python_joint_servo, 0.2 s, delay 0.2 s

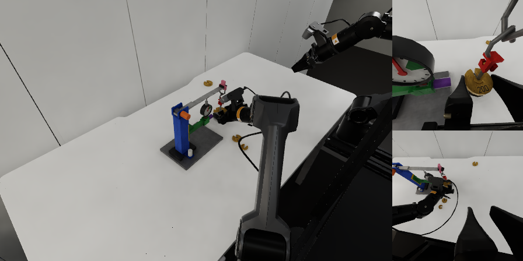R joints 11 46 -41 0 49 5, 230 -256 281, 64 15 -76, 12 -99 -9, 36. L joints -59 141 -89 -81 -41 48, 415 -96 69, 86 -12 -49, -13 -99 1, 58. Camera -30 517 686, 50 -52 -69, -72 -69 0
right.servo_j([0.197, 0.797, -0.721, 0.007, 0.857, 0.091])
right.gripper.move(0.036)
left.servo_j([-1.023, 2.460, -1.557, -1.414, -0.724, 0.830])
left.gripper.move(0.058)

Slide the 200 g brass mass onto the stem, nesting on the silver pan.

left.servo_j([-1.012, 2.493, -1.579, -1.408, -0.703, 0.835])
left.gripper.move(0.017)
